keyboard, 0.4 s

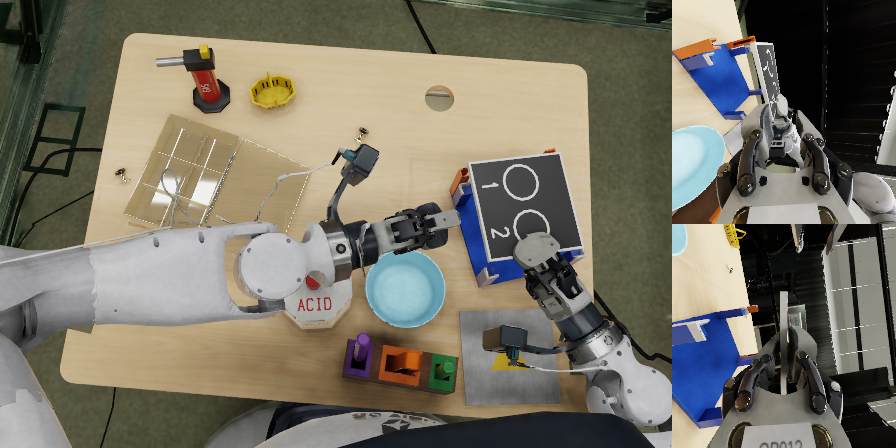R 255 886 243, -55 -14 82, 16 -99 -6, 7. L 144 829 257, 93 20 32, 24 -96 -11, 31. Camera 1030, 0 96 29, 100 0 0

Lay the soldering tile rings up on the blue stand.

R> d10 f31 w2 k2 q1 l5 x7
